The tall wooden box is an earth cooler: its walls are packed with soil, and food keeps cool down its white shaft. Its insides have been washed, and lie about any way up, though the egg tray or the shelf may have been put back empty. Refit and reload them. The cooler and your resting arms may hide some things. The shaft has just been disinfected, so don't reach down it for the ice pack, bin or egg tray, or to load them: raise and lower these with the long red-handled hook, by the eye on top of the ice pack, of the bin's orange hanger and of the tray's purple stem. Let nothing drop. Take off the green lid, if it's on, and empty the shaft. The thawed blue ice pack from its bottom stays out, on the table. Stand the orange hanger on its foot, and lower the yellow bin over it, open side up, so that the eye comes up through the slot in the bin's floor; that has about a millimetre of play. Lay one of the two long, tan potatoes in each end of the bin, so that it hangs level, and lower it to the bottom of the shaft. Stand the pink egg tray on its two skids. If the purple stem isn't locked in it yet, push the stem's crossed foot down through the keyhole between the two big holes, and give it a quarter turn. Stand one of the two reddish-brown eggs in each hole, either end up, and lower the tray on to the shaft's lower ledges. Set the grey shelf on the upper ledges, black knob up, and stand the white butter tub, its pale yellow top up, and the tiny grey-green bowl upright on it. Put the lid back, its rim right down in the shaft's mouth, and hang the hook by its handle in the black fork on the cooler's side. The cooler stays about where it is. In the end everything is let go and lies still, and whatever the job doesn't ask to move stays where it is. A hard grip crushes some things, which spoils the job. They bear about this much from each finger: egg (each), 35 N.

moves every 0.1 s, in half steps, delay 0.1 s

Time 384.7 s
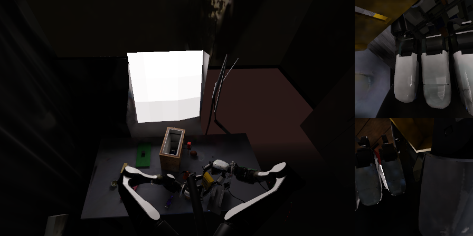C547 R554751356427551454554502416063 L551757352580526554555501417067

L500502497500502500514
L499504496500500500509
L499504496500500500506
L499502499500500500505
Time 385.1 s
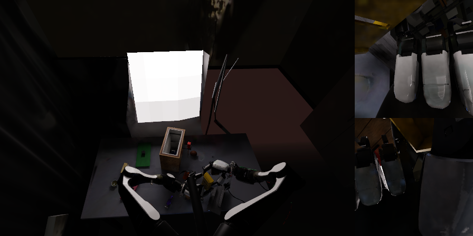C547 R554751355427551454554501416063 L551757353580525554556500417081

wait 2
R491498505513494491490 L477496483499500501500
R484496512525490480490 L452490468496500501500
R467492517540484470490 L414478464477490499500
R459488523550480460490 L391470471461478495500
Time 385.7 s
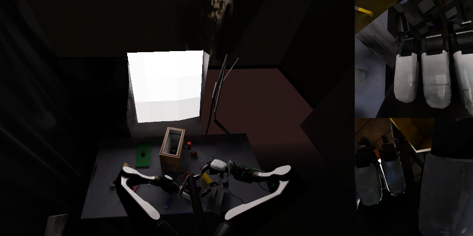C547 R551752356435562456559505420063 L545756349580527554556497418082

R450500513550476457490 L372464492447464491494
R443516503548472454490 L362460505440454493494
R449532494542468451490 L359458519444444494490
R452542495544466450490 L358456525450440499492
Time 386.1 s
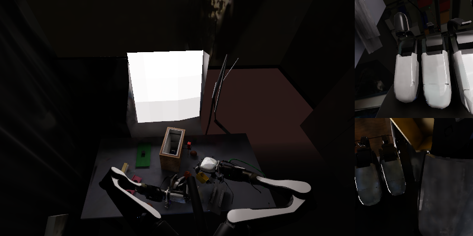C547 R544754360465590474574509434063 L522750349566544561575466443081

R457532509546470453490 L362460529459438502489
R459520518549474456490 L362458532467434508492
R458502535556476461490 L365468535475434514490
R454490547566476462490 L369472540482434519493
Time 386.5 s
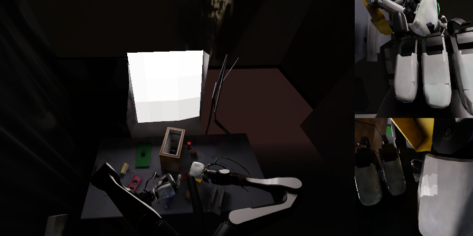C547 R537760362499600501587501451063 L495744356535564569590457494070

R442498544565480471490 L372480546486438521494
R436512536564480475490 L374484546487440522500
R444534515541484482490 L373486553492440518500
R450548499519492491490 L372484558494442514500
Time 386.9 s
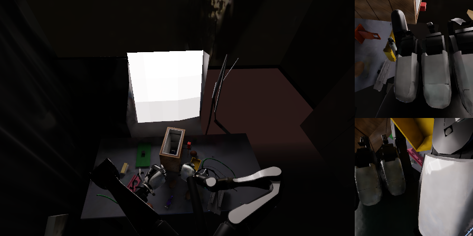C547 R527761370515589542593501464063 L468742366494574567587471540064

R472536498507498496490 L370488550493440507500
R486518502 L365486541493438501500
R497502505 L363488521492432491500
R501498507 L364488510492430485500
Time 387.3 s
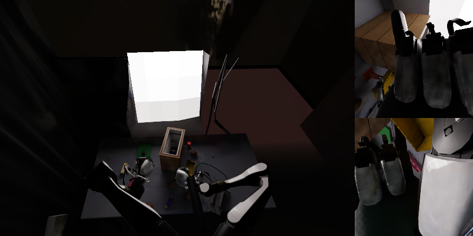C547 R521767369516587546594500467063 L441742373465579550560477577064

R503496506 L379492491493432477500
R501496507 L392494481494434473500
R501496507 L426494480497450476500
R503494506 L454492488501466480500
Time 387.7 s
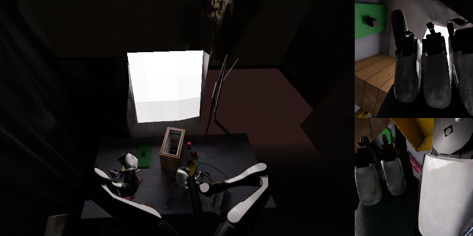C547 R522767369517587546594500466063 L418743370461589526513477597064

R503496506 L478492496500484492500
R500498503 L492496500
L497496503
hold
